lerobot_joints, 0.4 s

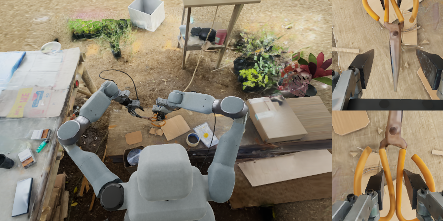R joints 47 66 -96 87 79 -31 -31, 515 29 111, 6 43 -90, 99 -14 0, 26. L joints 147 49 -103 -65 -45 -1 78, 541 129 152, -17 -55 -82, -96 30 0, 55. Camera -88 -4 1252, 50 -3 -86, -8 -100 -2
{"right_j1.pos": 47.0, "right_j2.pos": 65.9, "right_j3.pos": -96.4, "right_j4.pos": 87.2, "right_j5.pos": 78.9, "right_j6.pos": -30.8, "right_j7.pos": -31.1, "right_grip.pos": 26, "left_j1.pos": 146.6, "left_j2.pos": 49.3, "left_j3.pos": -103.2, "left_j4.pos": -65.3, "left_j5.pos": -44.6, "left_j6.pos": -0.9, "left_j7.pos": 78.1, "left_grip.pos": 55}

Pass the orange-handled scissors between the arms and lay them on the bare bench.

{"right_j1.pos": 48.2, "right_j2.pos": 66.2, "right_j3.pos": -97.7, "right_j4.pos": 87.1, "right_j5.pos": 79.7, "right_j6.pos": -30.1, "right_j7.pos": -31.7, "right_grip.pos": 11, "left_j1.pos": 146.5, "left_j2.pos": 49.3, "left_j3.pos": -103.1, "left_j4.pos": -65.2, "left_j5.pos": -44.7, "left_j6.pos": -0.9, "left_j7.pos": 78.1, "left_grip.pos": 54}
